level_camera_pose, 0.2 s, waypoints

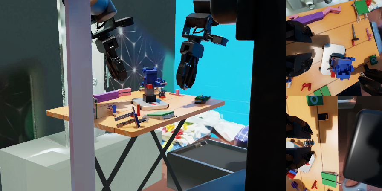R 155 230 1356, -21 97 -15, -61 -25 -75, 21. L -89 202 1364, 33 93 16, 47 -1 -88, 29. Camera 311, 0 20 98, 100 0 0
R539557589479597485439475425021 L478551591533593516547499412029

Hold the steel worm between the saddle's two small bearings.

R533552592463590479429457444000 L478549592531594516546499411030
